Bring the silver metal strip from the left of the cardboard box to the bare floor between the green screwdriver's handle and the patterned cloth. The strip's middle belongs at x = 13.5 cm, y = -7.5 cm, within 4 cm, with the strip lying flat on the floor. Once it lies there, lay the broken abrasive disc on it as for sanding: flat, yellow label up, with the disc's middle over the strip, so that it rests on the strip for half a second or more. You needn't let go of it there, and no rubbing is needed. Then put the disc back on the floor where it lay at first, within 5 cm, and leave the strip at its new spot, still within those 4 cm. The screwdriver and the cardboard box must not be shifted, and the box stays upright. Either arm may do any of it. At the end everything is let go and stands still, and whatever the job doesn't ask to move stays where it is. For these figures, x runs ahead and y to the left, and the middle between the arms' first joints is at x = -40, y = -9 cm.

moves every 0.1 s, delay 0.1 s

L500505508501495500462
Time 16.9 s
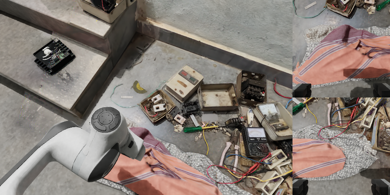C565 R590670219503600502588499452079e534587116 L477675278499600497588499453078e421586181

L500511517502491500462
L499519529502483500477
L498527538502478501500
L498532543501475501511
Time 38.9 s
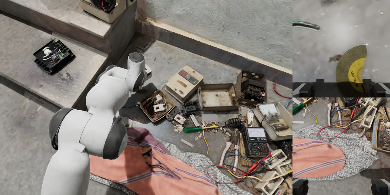C565 R590670219503600502588499452079e534587116 L487742376496600499578503562068e461628279

L503504507501501496500
L503504506501501496500
L502505505501501496500
L502504504501501496500
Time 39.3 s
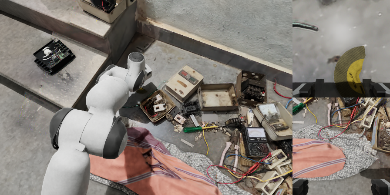C565 R590670219503600502588499452079e534587116 L488742377498600500579502562068e461629280

L502502502
L502501501
L502499500
L502498499
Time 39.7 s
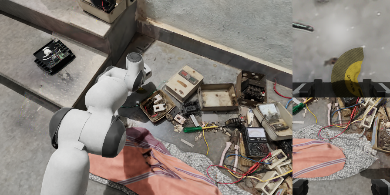C565 R590670219503600502588499452079e534587116 L488743378500600500579499561068e460630281

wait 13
L500505499500499501500
L501509499500498501500
L501513499500497501500
L502514499500497501500
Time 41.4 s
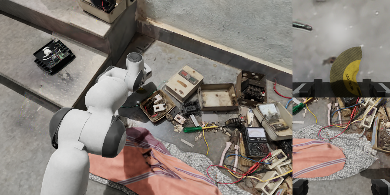C565 R590670219503600502588499452079e534587116 L488743378501600500579499561068e460630281

L502516500500497501500
L502516501500497501500
L501515502501497500500
L501514504501497500500
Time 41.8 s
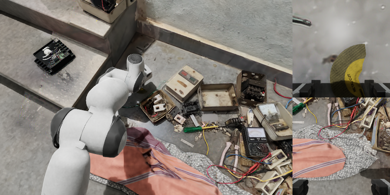C565 R590670219503600502588499452079e534587116 L489746377501600499578500562068e460631281

L501514504
L501512504
L501511505
L501509505
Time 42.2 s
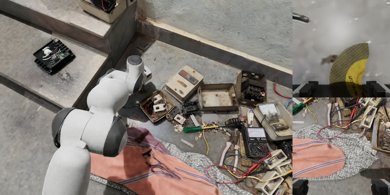C565 R590670219503600502588499452079e534587116 L489748376501600500578500563068e460632281

L501508505
L501507505
L501507505
L502507505
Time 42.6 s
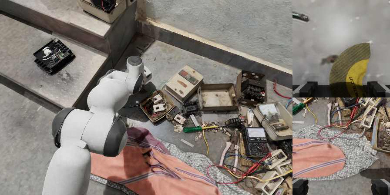C565 R590670219503600502588499452079e534587116 L488748377501600500577499563068e460633282

L502505505
L502503504
L501501502
hold
